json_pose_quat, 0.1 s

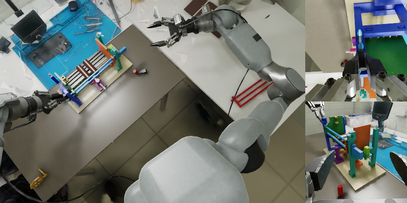R 528 -235 212, 39 90 -17, 92 -40 0, 80. L 506 180 176, 13 -57 -81, 98 21 1, 10. Camera 98 34 1074, 22 -14 -96, -55 -84 0
{"right": {"position": [0.528, -0.235, 0.212], "rotation": [0.355, -0.639, -0.418, -0.539], "gripper": 0.080}, "left": {"position": [0.506, 0.180, 0.176], "rotation": [0.240, 0.599, 0.739, -0.190], "gripper": 0.010}}

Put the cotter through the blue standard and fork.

{"left": {"position": [0.506, 0.180, 0.173], "rotation": [0.239, 0.600, 0.739, -0.190], "gripper": 0.000}}
